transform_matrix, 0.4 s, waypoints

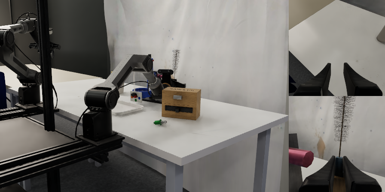R 634 -33 106, 89 44 13, 44 -90 1, 14. L 153 417 241, 56 47 -68, 62 -78 -3, 25. Camera -523 -1103 349, 65 73 -20, 75 -66 0
right matrix: -0.124 0.441 0.889 0.634 -0.049 -0.898 0.438 -0.033 0.991 0.011 0.133 0.106; gripper: 0.014
left matrix: 0.548 0.621 0.561 0.153 0.405 -0.783 0.471 0.417 0.732 -0.031 -0.681 0.241; gripper: 0.025

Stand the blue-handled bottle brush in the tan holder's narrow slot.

right matrix: -0.125 0.441 0.889 0.634 -0.050 -0.897 0.438 -0.033 0.991 0.010 0.134 0.106; gripper: 0.027
left matrix: 0.555 0.601 0.575 0.162 0.380 -0.798 0.467 0.419 0.740 -0.041 -0.671 0.242; gripper: 0.026
